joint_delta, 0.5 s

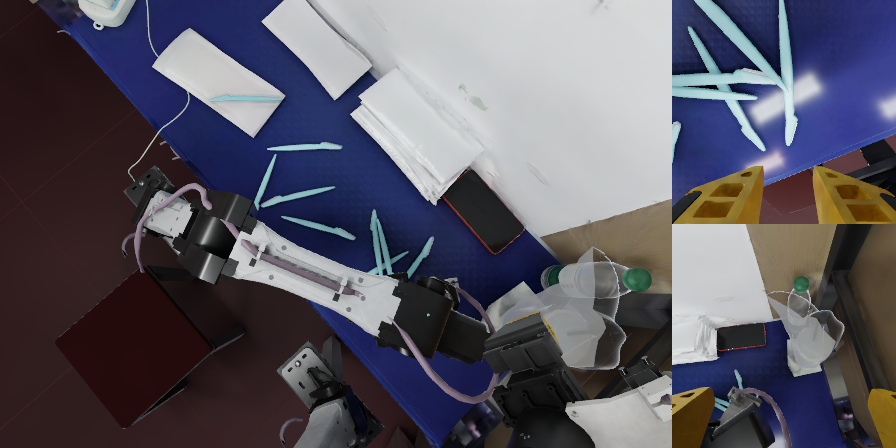R joints -18 74 114 -86 -5 -6, 254 -295 402, 70 -12 -71, -17 -99 0, 94. L joints -65 131 122 -85 1 -33, 183 -161 97, -2 4 -100, -53 -85 -2, 29. Camera 146 -80 812, 10 10 -99, 74 -67 0

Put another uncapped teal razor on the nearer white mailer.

R500500500500500500500 L503504491527499483501
